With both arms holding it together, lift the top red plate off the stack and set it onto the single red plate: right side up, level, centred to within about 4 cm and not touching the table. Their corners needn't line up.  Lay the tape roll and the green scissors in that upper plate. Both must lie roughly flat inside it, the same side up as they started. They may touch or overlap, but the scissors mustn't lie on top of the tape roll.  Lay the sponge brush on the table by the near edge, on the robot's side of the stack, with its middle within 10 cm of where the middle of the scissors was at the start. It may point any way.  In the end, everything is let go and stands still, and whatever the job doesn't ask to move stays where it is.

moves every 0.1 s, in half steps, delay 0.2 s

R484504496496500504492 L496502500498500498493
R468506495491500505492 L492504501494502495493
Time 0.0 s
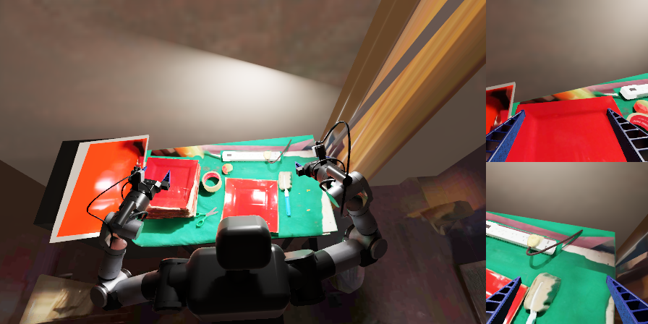C561 R571737385474556578595501532104e616740299 L412738375519525595598499481103e382758261

R456508494489498505487 L486508501493502493488
R453510491487498507491e503462506 L482508500493500493491
R443514490483498508487e501456510 L482508502491500491488
R439514490483500510491 L480510502491502489492
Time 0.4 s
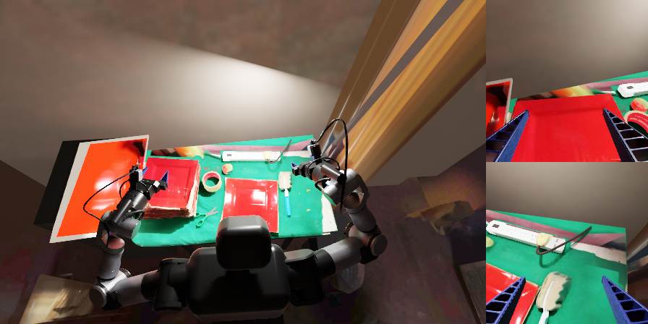C561 R564738384471560575595507532092e616737301 L411740375522528593598495479092e381757261

R433514490483498510487 L478508502491502489488
R433514490483498510491 L476508502489502489492
R433514490481498510486 L478508502491502489488
R431514487481498510490 L478508502491500489491
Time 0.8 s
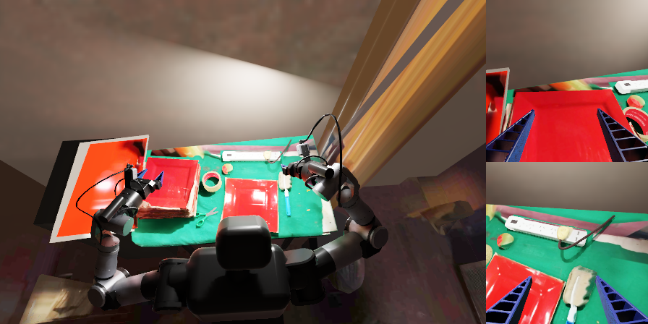C561 R551741381465566567593518531076e614731306 L407742375525534591597485478077e381756261

R431514489481498510487e474484536 L480508502489502489488
R431516489481498510491e475486534 L480508502489502491492
R433514490483500512487 L478510502491502489488
R431514487483498512491 L480510502491502489491
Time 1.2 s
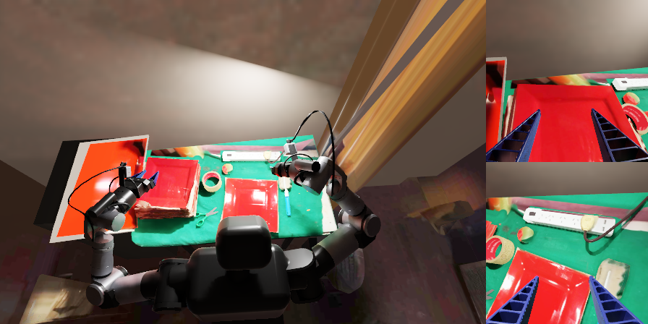C561 R537744379459572557591529528060e608728314 L403744375530538587595476478063e380754263

R431514487481498510487 L478512502489502489488
R431514489481498510491 L480510502489502489492
R431514489483498510486 L480510502489502489488
R433514488481500510490e467498527 L480510502489502489492
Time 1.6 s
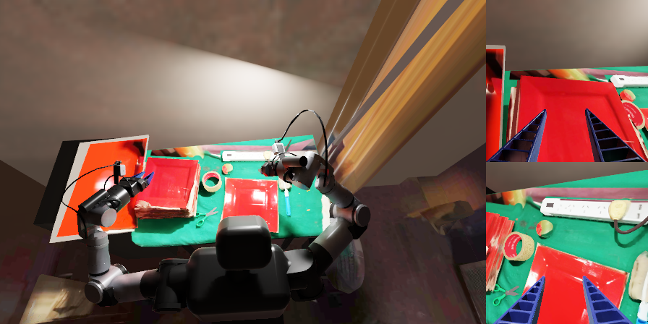C561 R521747376452575545588542524043e600729322 L399747375535543583592466479046e379751265

R433514488481500510492e467498525 L480510502489502489488
R433512490483498510500 L480510502489502489492
R431514487483498512500 L480512502491502489495
R431512487483500512500 L482512500491502489500
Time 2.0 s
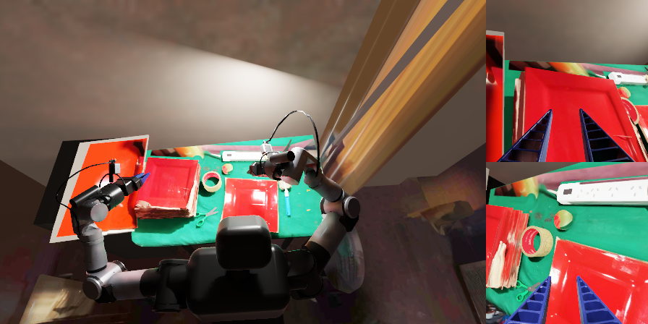C561 R509749374447576536584550519032e593729328 L396749375540546579589458480034e378749267

R431514487485498511500 L482512500489502489500
R431512487485498509500 L482512500489502489500
R433512488485500509500 L482514500489502489500
R431512487485500509500 L484514498489502489500
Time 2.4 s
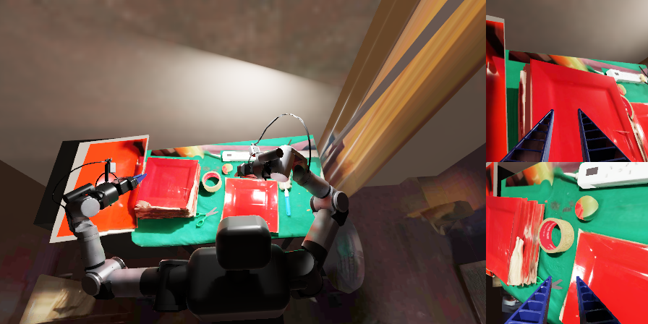C561 R494752371440575527580559513031e585732333 L392752375545549575585450482031e378746270

R433512488485500509500 L484512498489502489500
R433512488485500511500 L484512498489502489500
R433512488485500511500 L482512498491502489500
R433514488483498508500 L482514498491502489500
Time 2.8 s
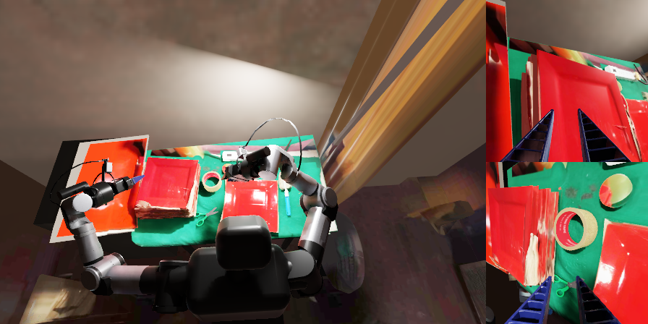C561 R478755368434573517575566506031e574735336 L389755375551551569579441485031e378743275

R431512487485498509500 L484514500489502489500
R431512487485500509500 L484512500489502489500
R461508492491500505500 L490506501495500493500
R466508495491500505500 L490506499494500495500
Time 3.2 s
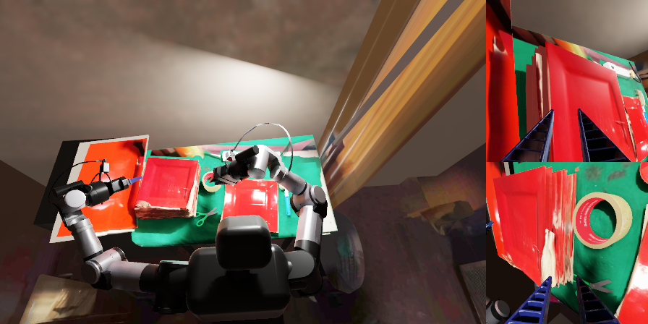C561 R466757365430570509571571500031e566738338 L386758374555552565575435488031e378741279

R460508494489502507500 L490506499493502493500
R461508492491500505500 L492506501495502493500
R470506495494500503500 L494504501497500494500
R474504498494500503500 L494504499496500496500
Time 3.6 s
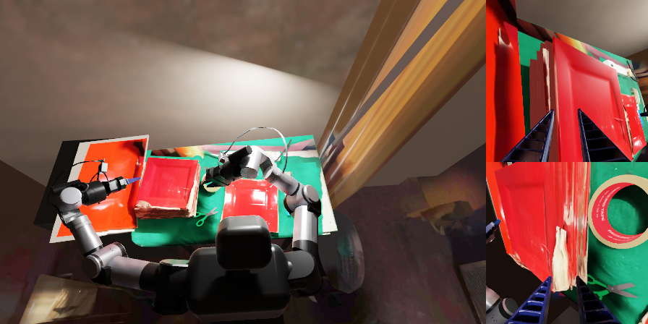C561 R458758363427568505568573495031e561740338 L384760374558553562572431490031e379739283

R476504498494500503500 L494504499496500496500
R480504498 L496502500
R484504496 L496502502498500498500e500482504
R488502497498500502500 L496502500e500480504
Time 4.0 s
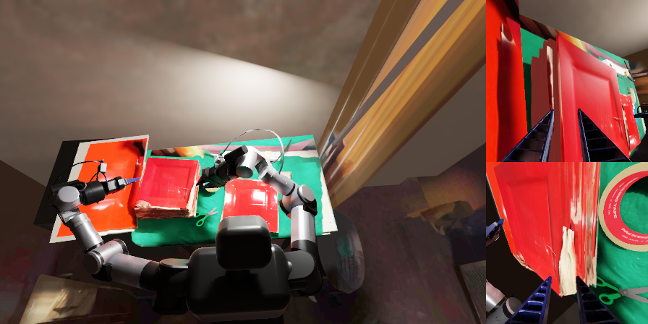C561 R452759363425566502566575492031e557741339 L383761373560552560570429492031e379738286

R488502499 L494506499496500500500
R488502499496500502500 L498504500
R488504497 L496500502
R492502499 L498500500498500498500
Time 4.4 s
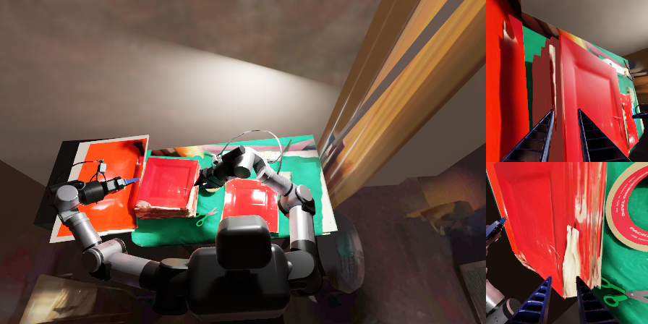C561 R450760362424566501565575491031e555741339 L382761373561553559569428493031e379736286

R496500500
hold
hold
hold
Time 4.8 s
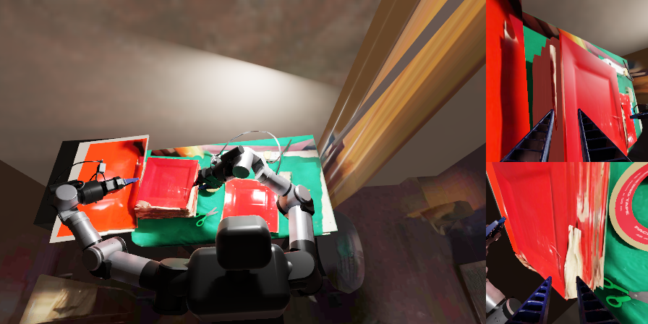C561 R449760362424565500565575490031e554741338 L382761373562552559568427493031e379735287

R488510503500502502500 L510510505
R475518506 L519518508500498500500
R469526505498504500500 L527524511502496500500
R467526507 L529524511
R474516503 L527518513
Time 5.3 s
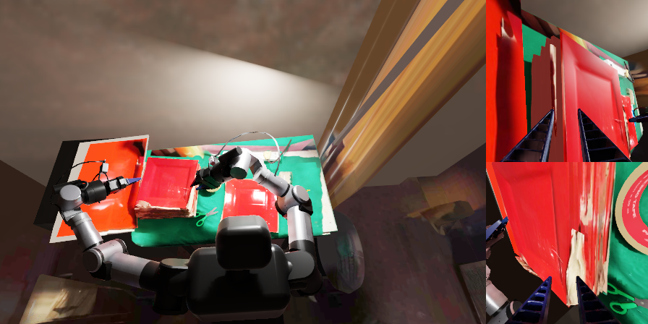C561 R445762362424565501564576489031e552742338 L384764375561552560568427494031e379737286

R480508502 L523508516
R484504502 L517506516
R486504501 L515508513
R500508500500502500469 L503512508498500502470
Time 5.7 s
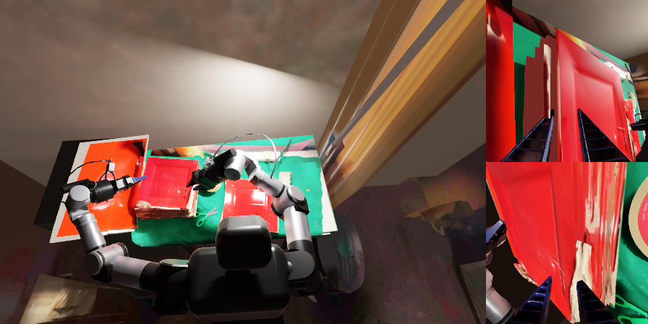C561 R440765363424565501564576488031e548743338 L389766378560551561568427494031e379741284

R510512499500500502469 L492516501498500502470
R504504498500500502482 L498508498500502498483
R500498500500500502488e508494503 L502506498500502500487
R500488496500500500489 L505496494498500500487
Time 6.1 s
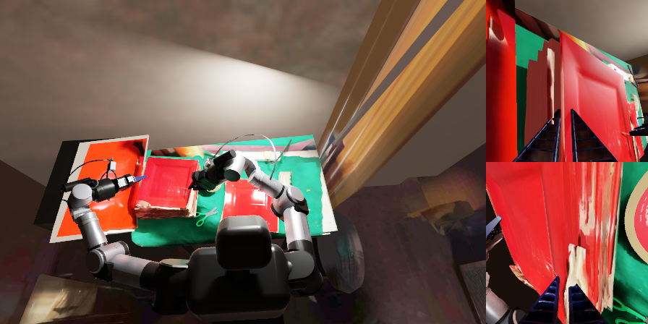C561 R440767363424565501564576488013e548744338 L389768380559552561569427495014e380741285

R501480494500500500489 L505488490498500500487
R505468470 L507474469
R509458451 L513462449
R510452443 L514456441
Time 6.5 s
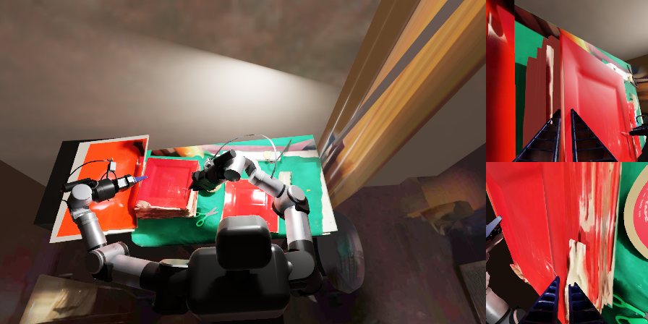C561 R441766361425566501565575487013e549742338 L389767378560553561568427496014e379741283

R510454443 L514458441
R505468466 L509472465
R501484490 L505488490
R500492502 L504496500
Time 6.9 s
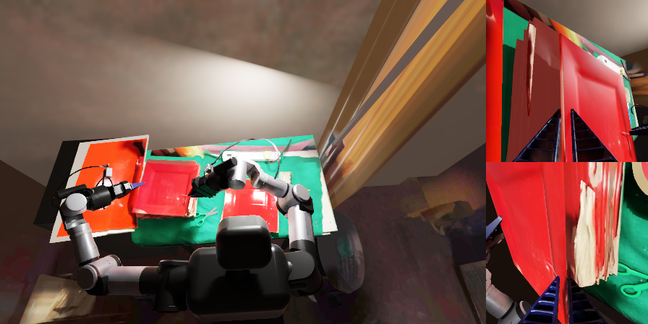C561 R443759350424565501565575487013e553741339 L391760367560553561568427496014e376740273

R498492502 L502496500
R498492502 L502496500
R498492502 L502496500
R498492502 L502496500
R500492502 L502496500
R500492502 L502496500
R498494502
R498496502
R498496502
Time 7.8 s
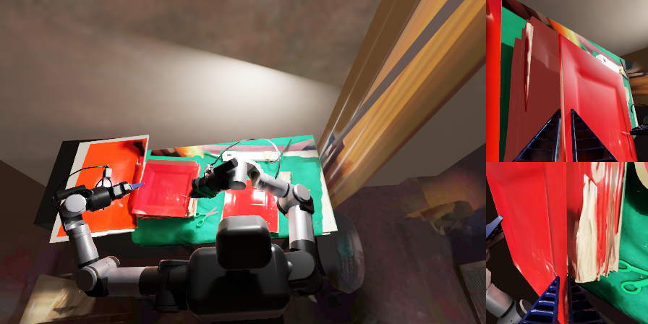C561 R443758350424565501565575487012e554740339 L391759367560553561568427496014e376740271

R514496501 L518500498
R530496501 L532500497
R542498498 L545502494
R546500498 L551502495
R556500499500498502490 L559504494
R564500500 L565504494500498500490
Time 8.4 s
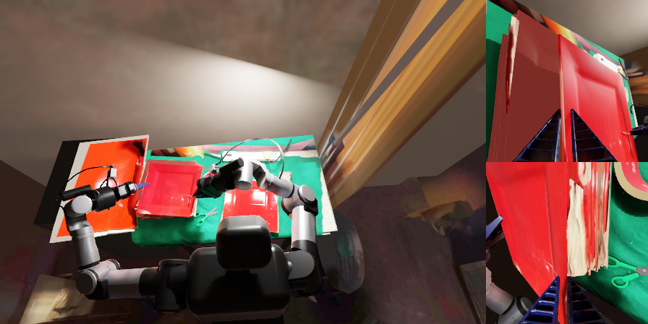C561 R450758350424565501565575488012e559741338 L398758366559552561569427496014e376741269

R566500498500498500490 L569504493
R566500498 L571502493
R568502499 L571502493
R569502497500498502490 L571502493500500500490
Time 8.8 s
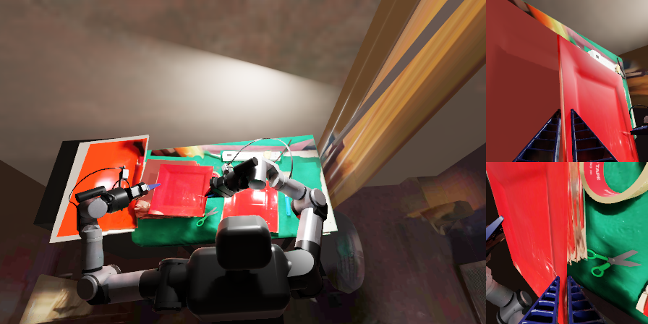C561 R463758350424565500565576488012e570743336 L411759366558552562569427497014e377744265

R569502497 L571504493
R566502498500498500490 L571504495500498500490
R566502498 L569504495
R569502497 L571504493
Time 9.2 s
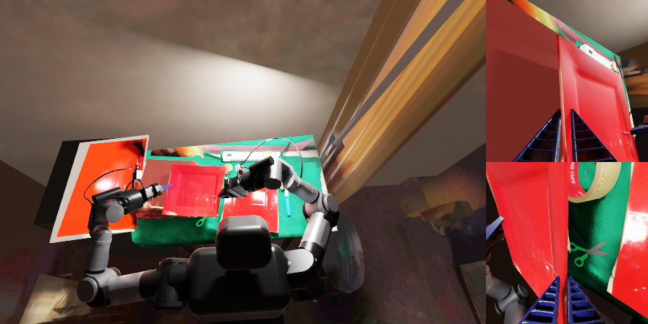C561 R477758350424565499564576489012e582745331 L425759365558552563569427497014e377745263

R569502497500498500490 L571504493
R568502499e537514471 L571504495500498500490
R568502499500498500490e535512469 L571502495
R567502496 L571500495
